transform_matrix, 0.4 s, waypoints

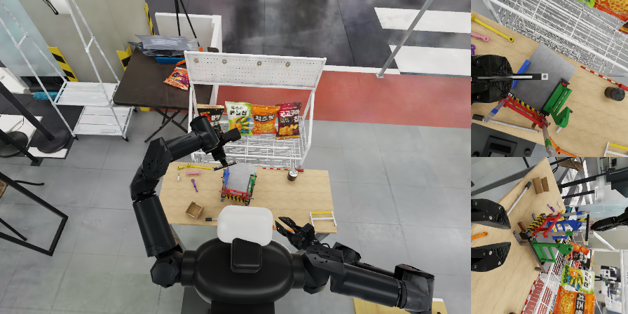R 267 -186 192, 69 58 -43, 64 -77 0, 23. L 528 75 268, 8 -25 -96, -92 -38 3, 4. Camera -125 42 1408, 52 -1 -85, 2 -100 3
right matrix: 0.327 0.643 0.692 0.267 0.275 -0.765 0.582 -0.186 0.904 0.000 -0.427 0.192; gripper: 0.023
left matrix: 0.372 -0.925 0.076 0.528 -0.890 -0.379 -0.252 0.075 0.262 0.026 -0.965 0.268; gripper: 0.004

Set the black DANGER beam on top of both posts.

right matrix: 0.326 0.643 0.693 0.267 0.274 -0.766 0.582 -0.186 0.905 0.000 -0.426 0.192
left matrix: -0.039 -0.999 -0.033 0.472 -0.963 0.046 -0.267 0.033 0.268 0.021 -0.963 0.311; gripper: 0.000
